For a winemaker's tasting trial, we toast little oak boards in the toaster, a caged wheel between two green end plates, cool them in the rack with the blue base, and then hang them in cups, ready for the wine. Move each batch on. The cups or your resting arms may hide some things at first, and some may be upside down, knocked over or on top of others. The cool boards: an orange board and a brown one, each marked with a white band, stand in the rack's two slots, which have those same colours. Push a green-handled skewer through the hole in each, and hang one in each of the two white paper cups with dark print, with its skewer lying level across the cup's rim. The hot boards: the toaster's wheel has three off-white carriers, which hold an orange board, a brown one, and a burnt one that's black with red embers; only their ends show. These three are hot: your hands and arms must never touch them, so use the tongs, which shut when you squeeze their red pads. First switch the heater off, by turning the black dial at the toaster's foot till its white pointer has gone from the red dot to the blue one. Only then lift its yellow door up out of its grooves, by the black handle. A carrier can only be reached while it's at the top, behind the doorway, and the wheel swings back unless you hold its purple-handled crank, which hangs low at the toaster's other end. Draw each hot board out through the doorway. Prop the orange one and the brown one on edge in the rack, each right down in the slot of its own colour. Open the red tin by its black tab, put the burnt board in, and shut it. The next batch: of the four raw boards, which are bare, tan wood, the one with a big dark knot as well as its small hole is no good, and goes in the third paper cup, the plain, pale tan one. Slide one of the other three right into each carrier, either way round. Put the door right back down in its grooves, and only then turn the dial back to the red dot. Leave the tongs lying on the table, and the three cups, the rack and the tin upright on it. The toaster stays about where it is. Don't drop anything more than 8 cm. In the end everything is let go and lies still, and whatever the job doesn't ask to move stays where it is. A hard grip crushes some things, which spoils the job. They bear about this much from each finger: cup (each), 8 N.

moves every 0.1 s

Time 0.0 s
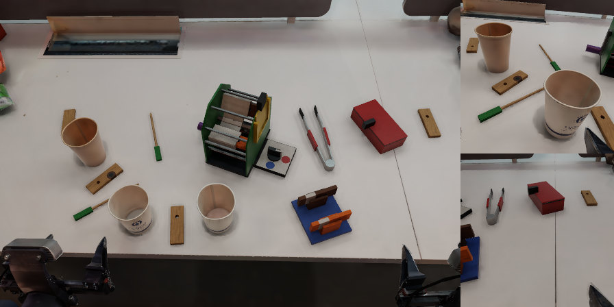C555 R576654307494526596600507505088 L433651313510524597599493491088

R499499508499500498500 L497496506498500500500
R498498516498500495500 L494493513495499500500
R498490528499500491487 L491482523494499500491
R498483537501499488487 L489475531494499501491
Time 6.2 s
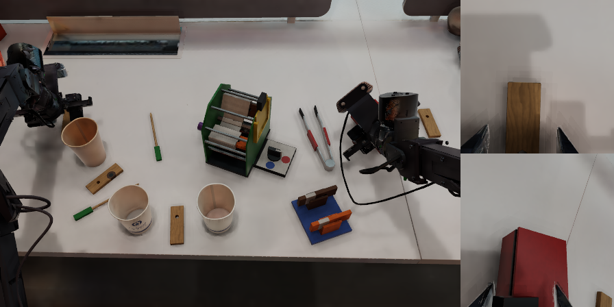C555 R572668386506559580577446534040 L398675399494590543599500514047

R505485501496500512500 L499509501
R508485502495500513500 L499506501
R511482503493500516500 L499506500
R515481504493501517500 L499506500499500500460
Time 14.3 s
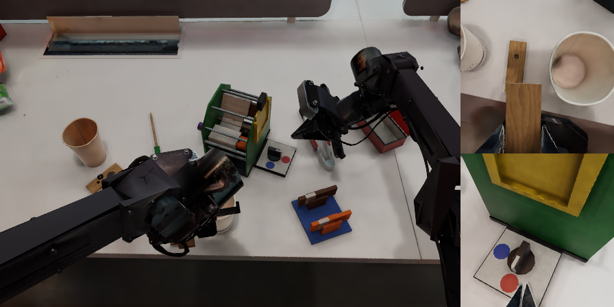C555 R529664372421561498498500600000 L477647319492591541599502515025

L523494489501498497490
L523496492502498497490
L529498491502498498490
L538500488502498497490
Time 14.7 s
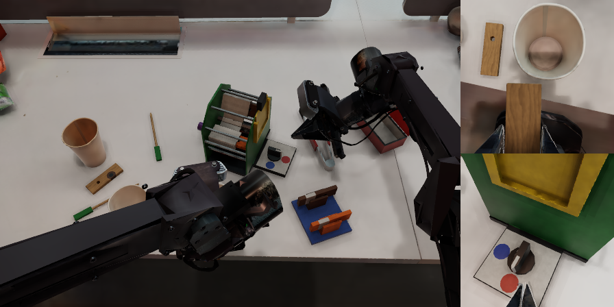C555 R529664372421561498498500600000 L487648314492591541599502515025

L524497493502498497490
L521503502502498497490
L525509508502498497490
L532515510502498497490
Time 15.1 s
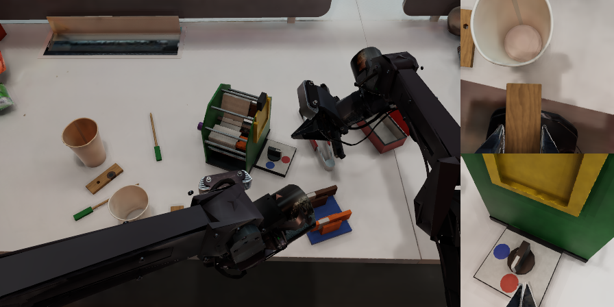C555 R529664372421561498498500600000 L498654312491591540599503516025

L523506506502499496490
L519507513502499496490
L519512520502499497490
L522519523502499497490
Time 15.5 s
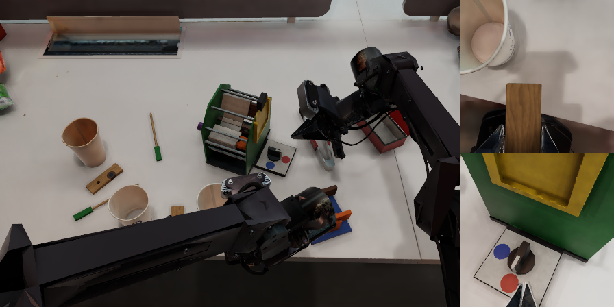C555 R529664372421561498498501600000 L504662316490591540598503517025

L515510516502500497490
L514506515502500496490
L515505515502501496490
L515508516502500497490
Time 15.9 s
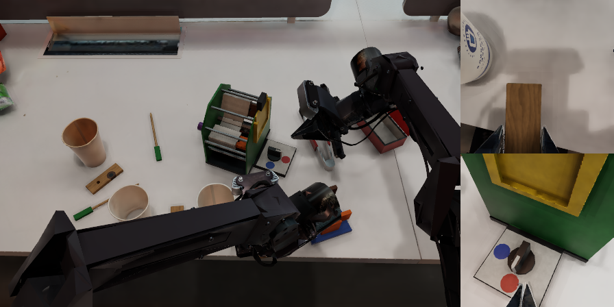C555 R529664371421561498498501600000 L508668322490591541598502518025

L513505513501500497490
L511502511502500497490
L510498508502501496490
L509498507501501496490
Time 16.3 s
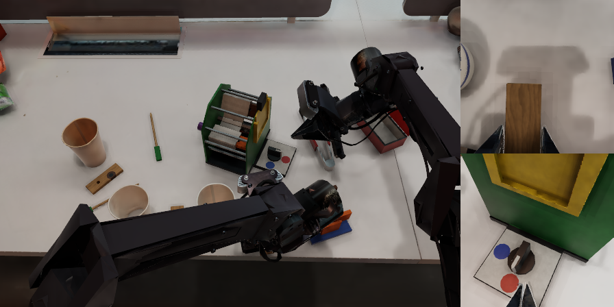C555 R529664371421561498498501600000 L510672325491591541598502518025

L509497508501500497490
L509498507501500497490
L509498506501500497490
L509498506501500497490
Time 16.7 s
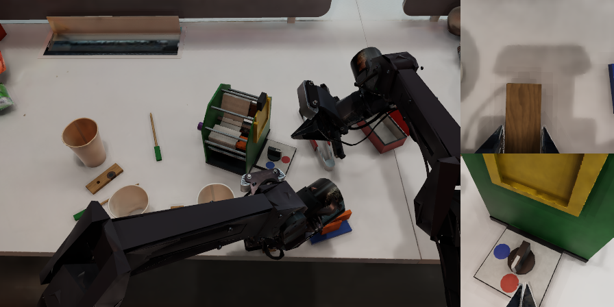C555 R529664371421561498498501600000 L511674326490591541598502518025

L508496506501500496490
L506494504501500496490
L506492503501500497490
L506492501501501497490
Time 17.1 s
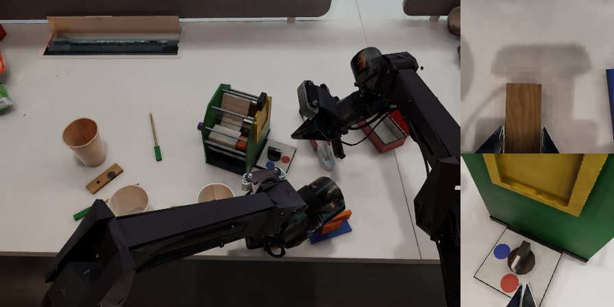C555 R529664371421561498498501600000 L512675327490591541598502518025

L505492501501501497490
L505493501501501497490
L505493500
L504494500
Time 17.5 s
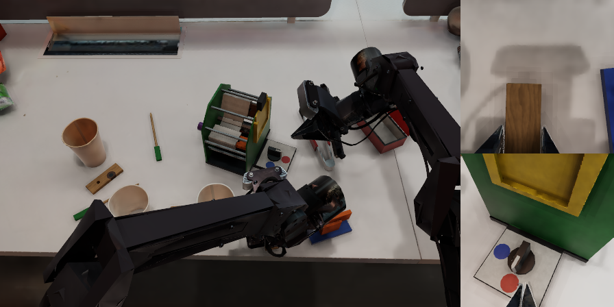C555 R529664371421561498498501600000 L513674327492591542598501517025

L502496500
L501498501
hold
hold
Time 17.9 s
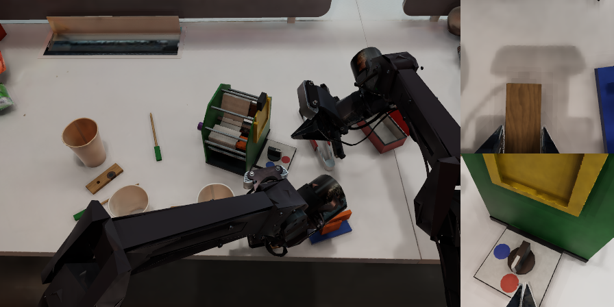C555 R529664371421561498498501600000 L513673327493591542599500517025

hold
R494505500 L500504500501499500490
R489510500 L500508500502499500490
R485513502500501501500 L500512500503499501490
R484514502 L500512500504499501490
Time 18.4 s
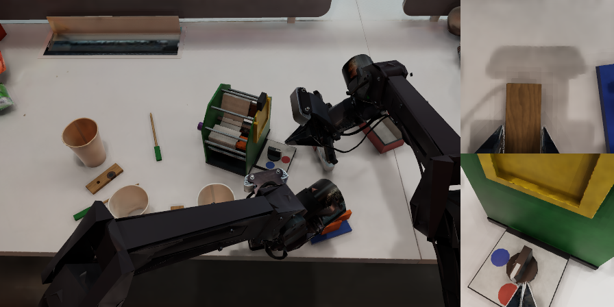C555 R526668371421561497498502600000 L514675327494590543599499517025

R490513503 L500509501503499501490
R496512504 L499506501
R498508501 L498504502501498502514
R498506497 L498503501501498502514
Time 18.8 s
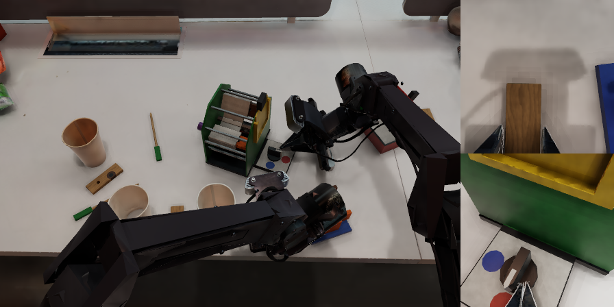C555 R524673371420560498498502600000 L514677327494589544599498517026

R497502495 L497503501501499502511
R496497496 L497503500
R493497496 L498503500
R491497496 L499502500
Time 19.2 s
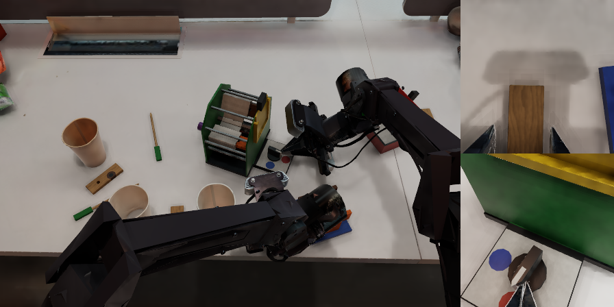C555 R524674369421561499499501600000 L514677327493589545598499518037

R490498494
R489498492
R488498495
R488497500
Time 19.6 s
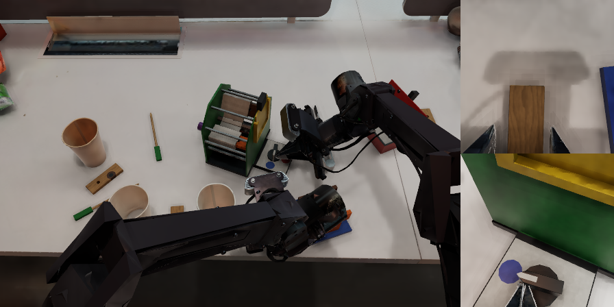C555 R521674367421561498499502600000 L514677328493589545598499518037

R492498502
R494498502
R494497502
R494497502
R499495501
R504493500
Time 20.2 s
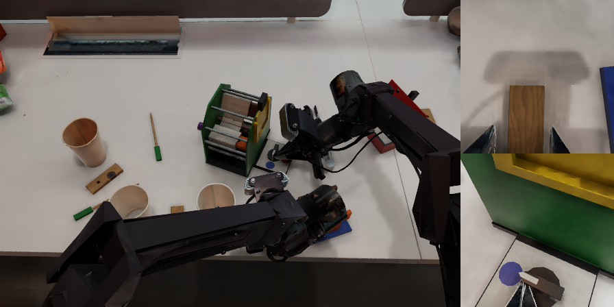C555 R521674366421561498499502600000 L514677328493589545598499518037

R507487500
R509483501
R508484501
R507487501
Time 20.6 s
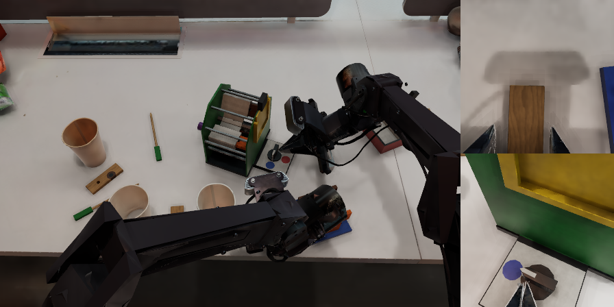C555 R523669367420560498499501600000 L514677328493589545598499518037

R506490500
R505491500
R505492500
R505491501
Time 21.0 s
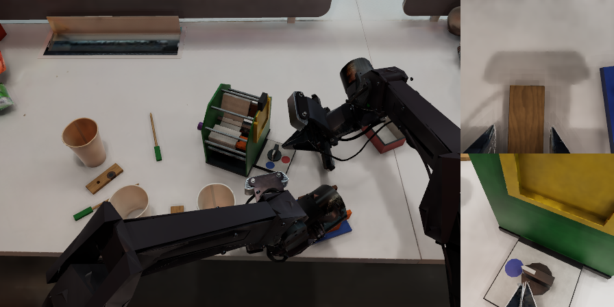C555 R524666367420560498499501600000 L514677327492589545598499518037

R506491501
R505493501
R503497500
R502500499
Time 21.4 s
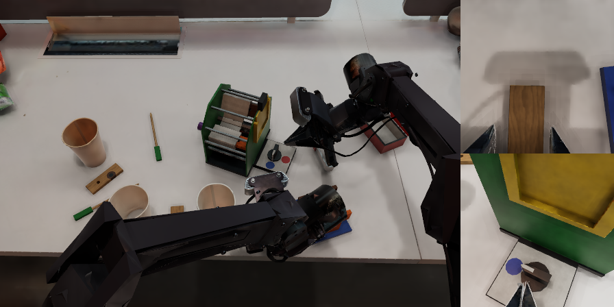C555 R525664367420560499499501600000 L514677327492589545598499518037

hold
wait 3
R500493500500503501514 L500492499
R499485500500505502508 L500485497
R496470503502511505517 L500468496
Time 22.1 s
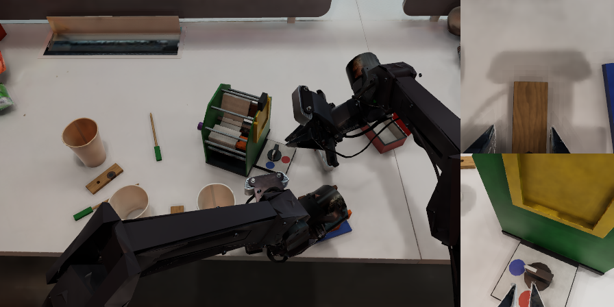C555 R525661366420559502503501600011 L513675326491589544598501518037

R493460504502515508512 L499452496
R491453506502517509524 L490443503503499499500
R491451507502518510517 L481444510504499500500
R492454506501518510518 L472448517505498502500
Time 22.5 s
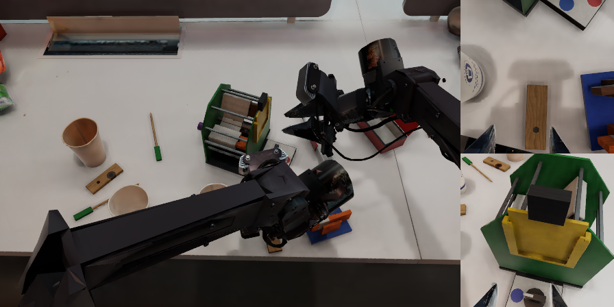C555 R523644366416550520523500597037 L510656328492588547598499519037

R493455507501519509511 L467450522505498502500
R495468507501515506506 L467462522505499502500
R497480508501510504500 L469473521505500502500
R499489507501508502500 L470480521505501502500
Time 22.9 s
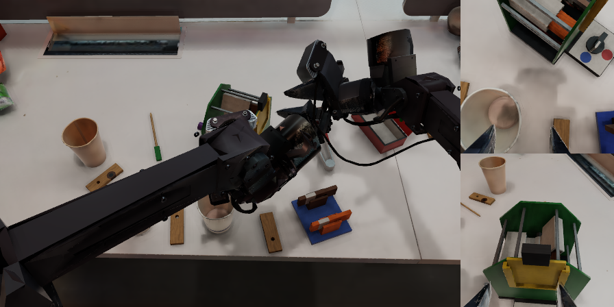C555 R521633367416544532537502593045 L498643337488585552598500522037

R500494506501506501500 L482487514503501501500
R499495505501503500500 L482491516504501500500
R500497505 L477494520504501500500
R501499504 L471493525505500500500
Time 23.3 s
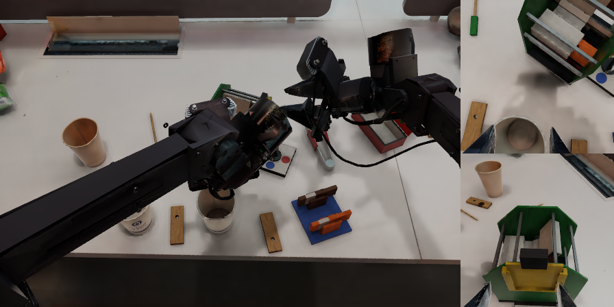C555 R520632367416543534539502592045 L491642342487583554598501521037

R501500504 L481493518504500499500
R501501504 L482495517504501499500
R501500504 L478497519505501499500
R500500503 L471496525506500499500
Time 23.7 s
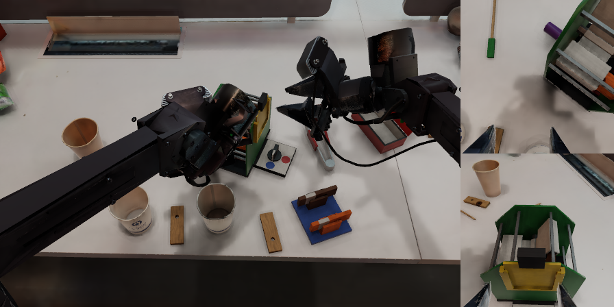C555 R521632368417543535540502592045 L479642350484580558597502524037

R500500502 L482495518504501499500
L485500517504502499500
L482506519504502499500
L475508524505501499500
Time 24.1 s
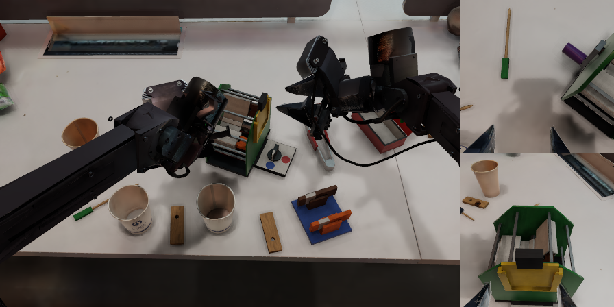C555 R521632368417543536540501592045 L471645357483578561597502525037

L484502518505501498500
L489507516505501498500
L489514517505502498500
L483520519505501499500
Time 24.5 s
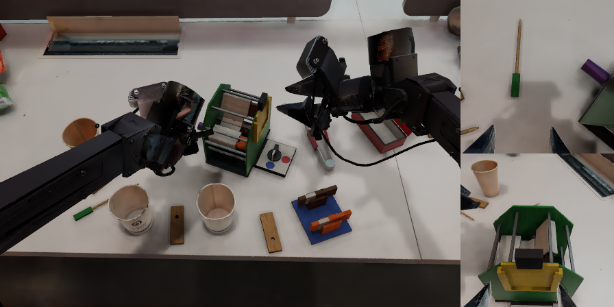C555 R521632368417543536540501592045 L463650362482575564597502526037

L489512516505501499500
L494512513504502498500
L497514512504502498500
L495516512504502499500
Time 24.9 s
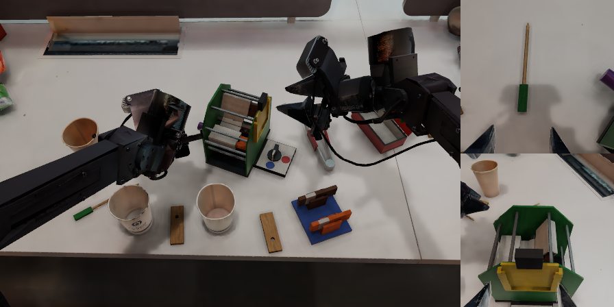C555 R521632368417543536540501592045 L459657365481573566597501526037

L496513511503501499500
L498508510503502498500
L500505508503502498500
L500504506503502498500
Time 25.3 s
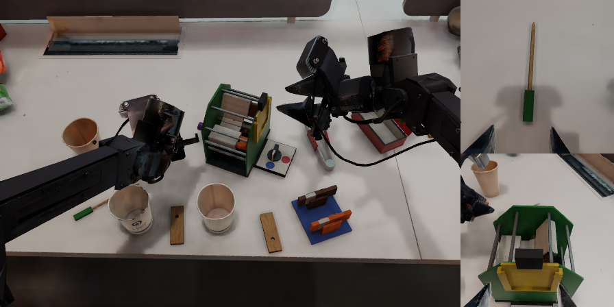C555 R521632368417543536540501592045 L457662367481572567596501527037

L500503506502501498500
L500504507
L500504507502502499500
L500504507503502499500
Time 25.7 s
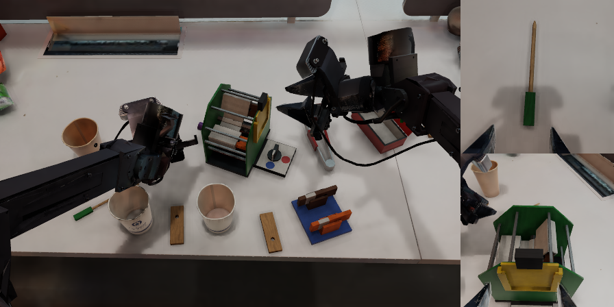C555 R521632368417543536540501592045 L456664368481571568596501526037

L501502505502502499500
L502499505
L503497504
L503497504
L503497504502501498500
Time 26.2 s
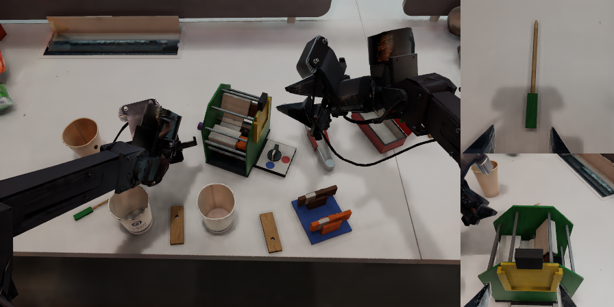C555 R521632368417543536540501592045 L455665369481571568596501526037

L503497504502501498500
L502498503
L501499502
hold
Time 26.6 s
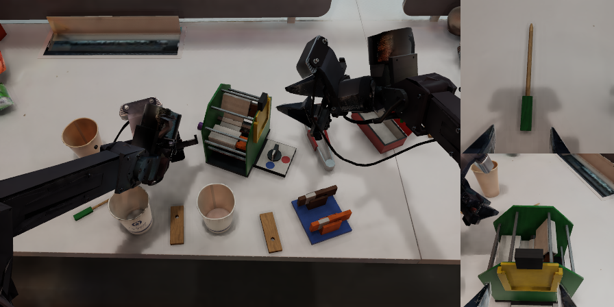C555 R521632368417543536540501592045 L456664369482570569597499525037

hold
hold
R495502502
R491504504
R487506505
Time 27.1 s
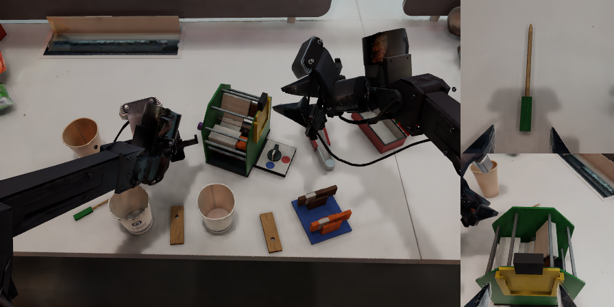C555 R519632369417543535540501592045 L456664370483570569597499525037

R487506506
R492503505
R494503504501501501500
R494503504
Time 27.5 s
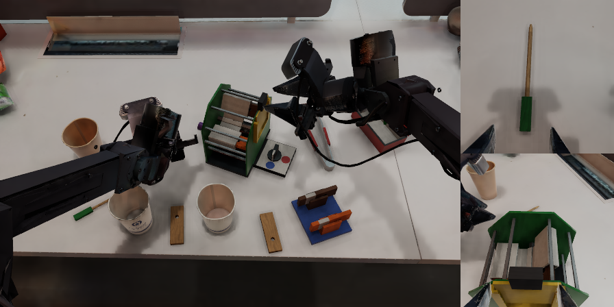C555 R515634371417543536540501592045 L456664370483570569597499525037

R492504504
R494505502
R495503503
R494501504
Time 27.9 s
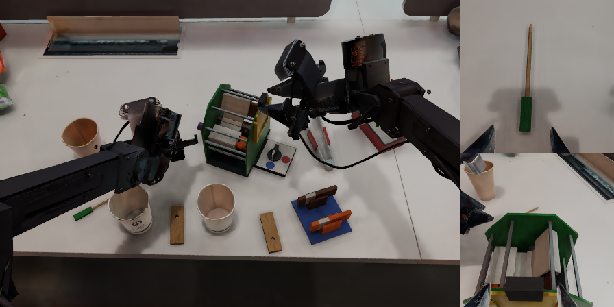C555 R513636372417543536540501591045 L456664370483570569597499525037

R493502503
R495502502
R498501502
hold
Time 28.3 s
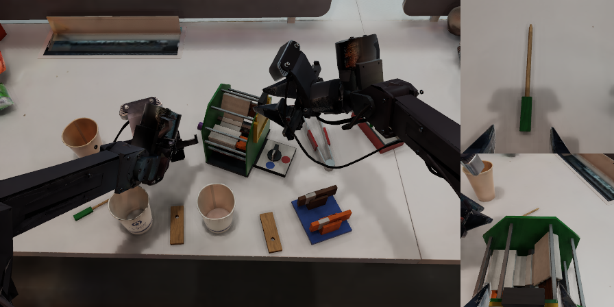C555 R511637373417543536540501591045 L456664370483570569597499525037

hold
hold
R500500500500501500460
R500500500500501500460
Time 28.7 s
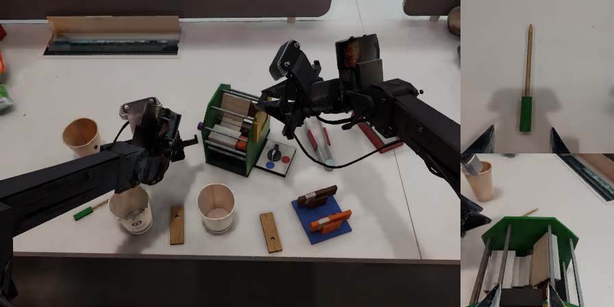C555 R511637373417543537541501591029 L456664370483570569597499525037

R500500500500500500469
R500500499500500500475
R500500499500500500475
R500500499500500500475
hold
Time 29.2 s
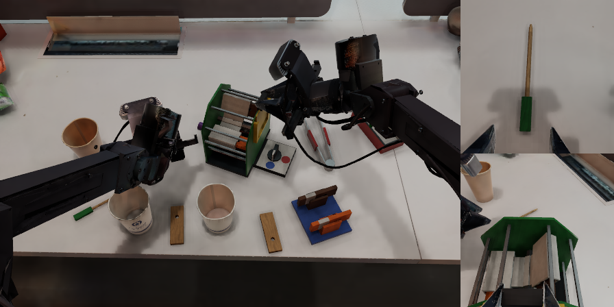C555 R511637373417543537541501591026 L456664370483570569597499525037

hold
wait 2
R501493499
R501485499
R500477499
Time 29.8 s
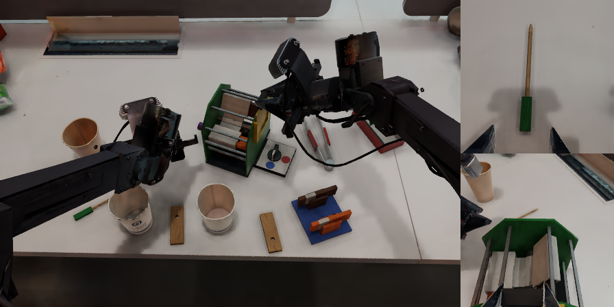C555 R511636373418543537541501591026 L456664370483570569597499525037

R501471499
R501469499
R501470499
R502471498
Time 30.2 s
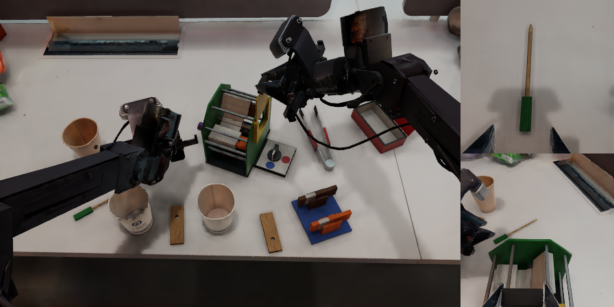C555 R511624373418543537541501591026 L456664370483570569597499525037

R503471498
R516479493500498497490
R528488488501496494490
R532505483502492489490
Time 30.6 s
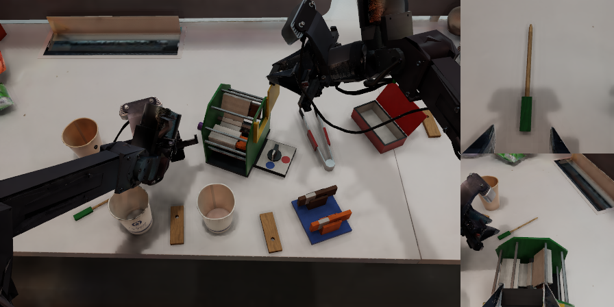C555 R515618371419546536540500592026 L456664370483570569597499525037

R531514482505489485490
R517511486504490490490
R517513487504490489490
R522517487505489486490
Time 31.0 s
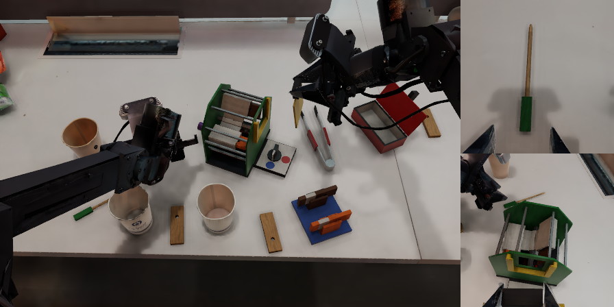C555 R526622365424558528527489596026 L456664370483570569597499525037

R518516491503492489490
R520519490502491488490
R524521488503489485490
R518517490502492489490
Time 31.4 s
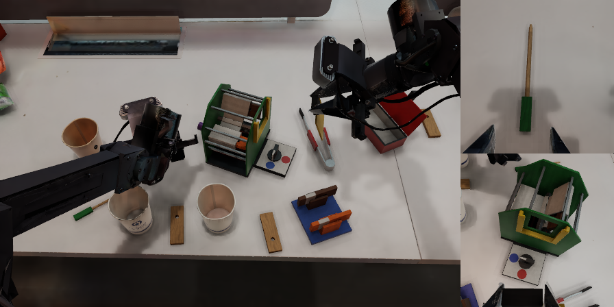C555 R534628361431569523515483597026 L456664370483570569597499525037

R520518489502492488490
R523521487503489486490
R519516489502492489490
R520515489503491489490
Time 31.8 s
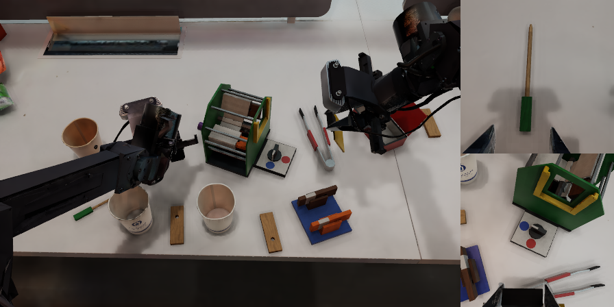C555 R540635358440578518503480598026 L456664370483570569597499525037

R525517487504490486490
R519513489503492489490
R520514489503491488490
R523517486504489486490
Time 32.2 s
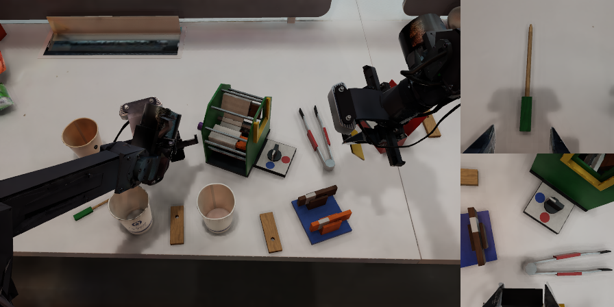C555 R548641353452586515488477596026 L456664370483570569597499525037

R519513490502492489490
R520513491503492489490
R525518487503490486490
R520513490503492489490
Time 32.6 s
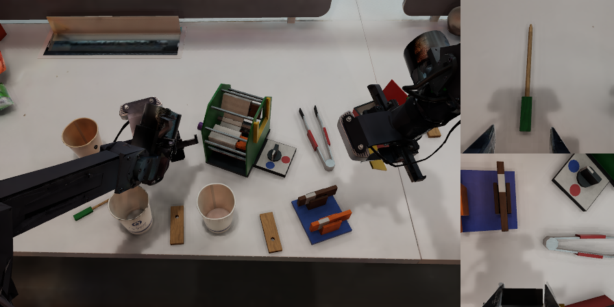C555 R556647348465593513474477594026 L456664370483570569597499525037

R520513492504492488490
R524517490504490486490
R519513492502492489490
R521514492503491489490
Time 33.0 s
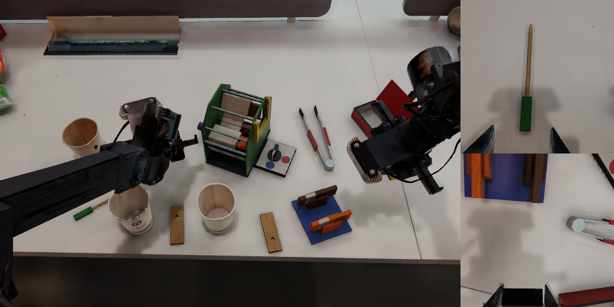C555 R563652345476596513463479591026 L456664370483570569597499525037

R525517489504490486490
R519513492503492489490
R521513493503492488490
R525517490504490485490
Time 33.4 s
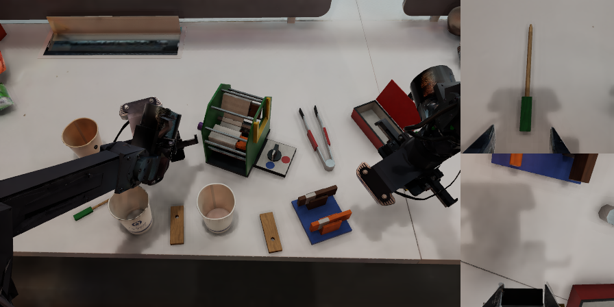C555 R571658340491598515450483585026 L456664370483570569597499525037

R520513492502492488490
R521513493503491488490
R523515492504490487490
R521513492502492488490
